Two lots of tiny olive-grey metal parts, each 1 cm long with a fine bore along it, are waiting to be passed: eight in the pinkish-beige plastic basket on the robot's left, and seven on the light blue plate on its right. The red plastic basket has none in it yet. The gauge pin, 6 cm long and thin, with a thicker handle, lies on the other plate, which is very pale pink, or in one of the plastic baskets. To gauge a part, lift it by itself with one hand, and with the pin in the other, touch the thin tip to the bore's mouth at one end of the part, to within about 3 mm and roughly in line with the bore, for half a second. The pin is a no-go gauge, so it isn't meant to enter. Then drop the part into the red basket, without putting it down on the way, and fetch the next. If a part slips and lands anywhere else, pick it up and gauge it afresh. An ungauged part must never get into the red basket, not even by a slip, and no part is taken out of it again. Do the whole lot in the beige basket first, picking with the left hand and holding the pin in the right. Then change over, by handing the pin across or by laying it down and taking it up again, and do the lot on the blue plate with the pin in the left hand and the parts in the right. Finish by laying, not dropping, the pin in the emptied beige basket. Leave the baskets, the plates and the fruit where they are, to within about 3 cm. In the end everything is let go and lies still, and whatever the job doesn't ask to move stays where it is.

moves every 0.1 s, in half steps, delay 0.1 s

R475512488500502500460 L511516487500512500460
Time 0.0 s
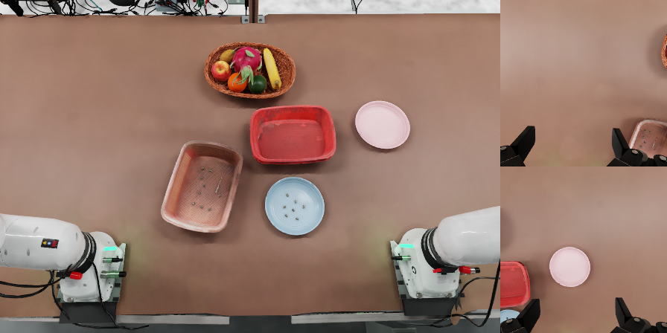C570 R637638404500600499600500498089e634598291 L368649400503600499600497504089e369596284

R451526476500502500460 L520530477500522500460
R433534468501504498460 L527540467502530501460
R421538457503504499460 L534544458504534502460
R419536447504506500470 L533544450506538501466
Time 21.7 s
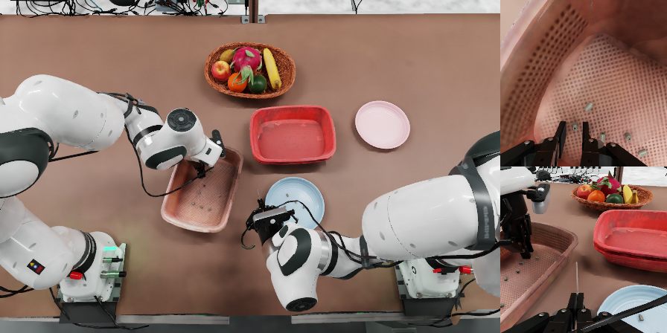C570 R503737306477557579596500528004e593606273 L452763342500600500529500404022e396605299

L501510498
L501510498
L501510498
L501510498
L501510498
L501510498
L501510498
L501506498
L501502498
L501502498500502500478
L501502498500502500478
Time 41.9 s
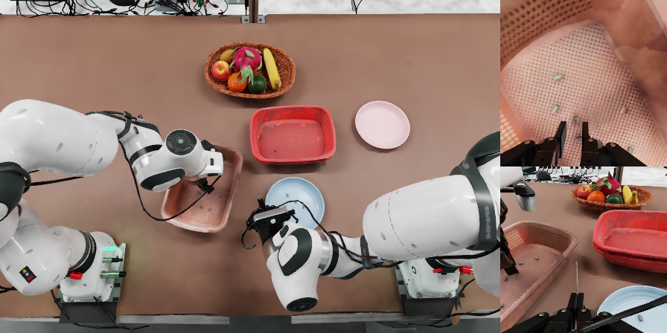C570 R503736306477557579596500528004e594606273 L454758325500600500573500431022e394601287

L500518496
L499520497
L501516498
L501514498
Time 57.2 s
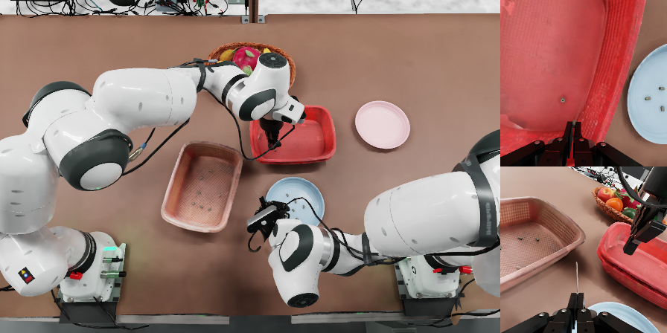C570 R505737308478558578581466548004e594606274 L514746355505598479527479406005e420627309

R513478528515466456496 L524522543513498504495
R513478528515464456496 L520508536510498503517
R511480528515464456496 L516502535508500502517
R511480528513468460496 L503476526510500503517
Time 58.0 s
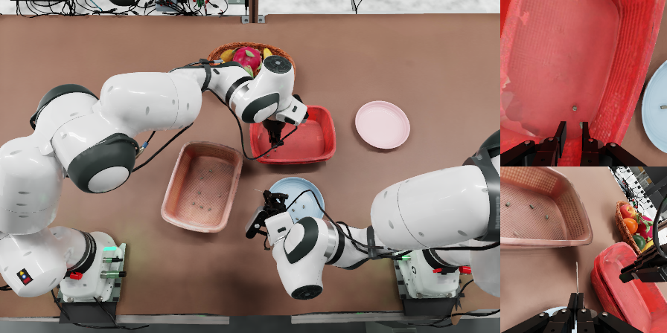C570 R508735312478558579543433561004e597604275 L515745359505599486527485405022e421627308

R511478528513466460496 L408452471509502504500
R512478530514466458496 L399468466509502504500
R513480528514464458496 L397480465510502503500
R513480528515464456496 L397486465510502503500
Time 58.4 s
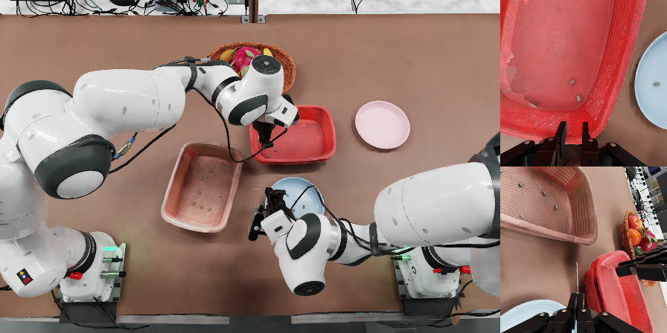C570 R510734315478558579518423561004e599603275 L505740354502599488527488404022e415618303

R513480528513464455496 L399488466509502500500
R513478528513466455496 L400486467509502500500
R508480524510476469496 L401484470509502500500
R505482518506484483496 L401482470509504500500
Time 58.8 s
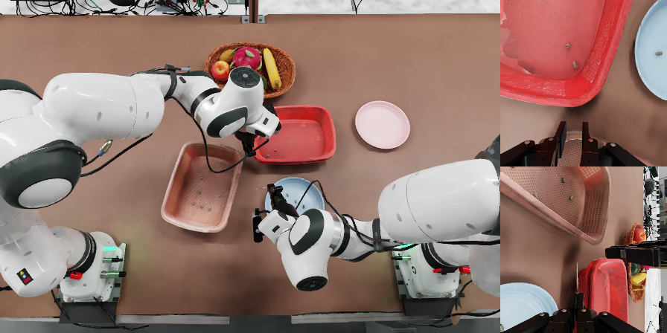C570 R512734317478558579491419557004e600603275 L491740348501600491527491404022e407610297

R503484512503490493496 L403480471509504500500
R501486512502494496496 L405480472509506500500
R501486512 L404480473510506498500
R501484512 L406480474510506498500
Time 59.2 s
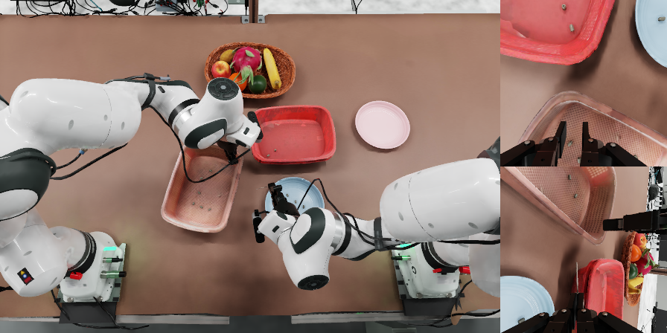C570 R512733318478558578485418556004e601602276 L478740342500600493527493404022e400604291

R501486512 L404482473510506498500
R501490507 L407484472510508498500
R503494504 L410494474510508498500
L414506476510508498500
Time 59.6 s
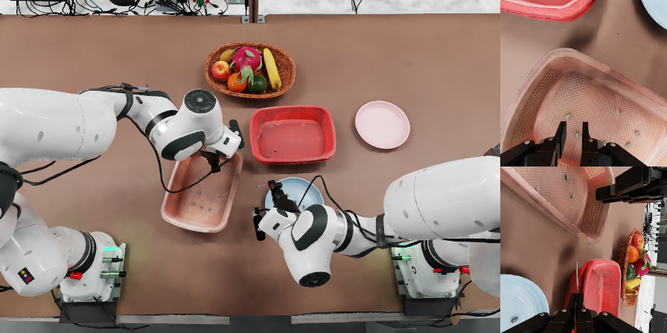C570 R512731319477558578484418555004e602602276 L465741337499600496526496404022e392599285

L425526481508508497500
R498504499 L437538487507506499500
R496502498 L460530496505506498500
R496502498 L478532505504506497500
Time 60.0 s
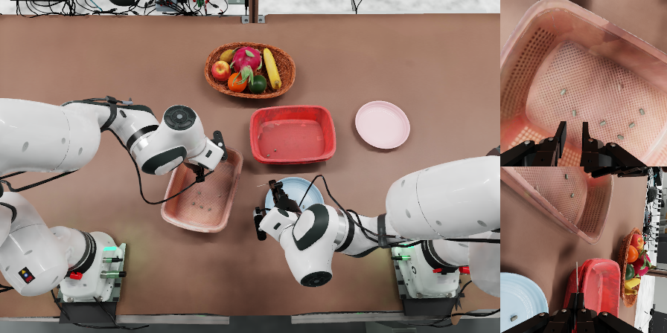C570 R512731319477558578484418555004e603602275 L453746332498600498525498403022e388598282

R496502498 L492530512504504497500
R496502498 L497534516504504497500
R496502498 L498536517
R496502498 L502530519
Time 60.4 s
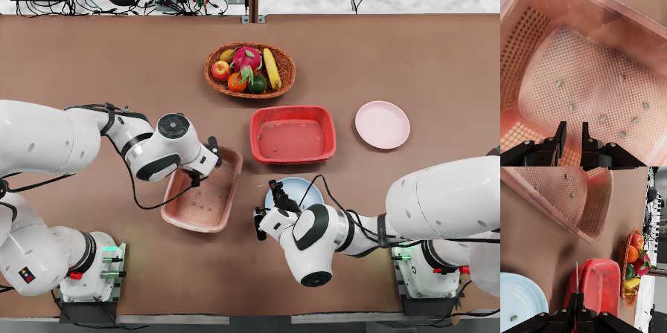C570 R512731319477558578484418555004e603602275 L450751330499600499525499403022e388598282

R496502498 L505526518
R496502498 L506522519
R496502498 L506522519
R496502498 L506522521
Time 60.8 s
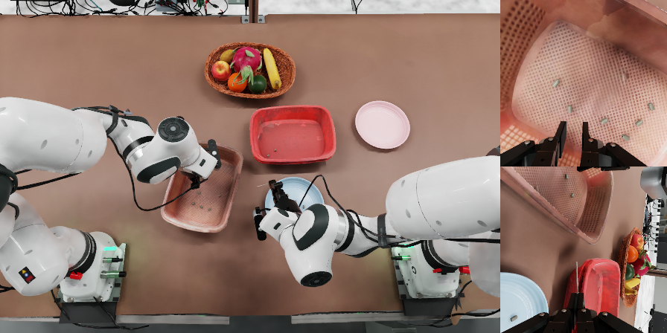C570 R512731319477558578484418555004e603602275 L450755330499600499524499403022e391599285

R496502498 L504522520
R496502498 L505522518
R496502498 L506516519
R498504499 L506510519
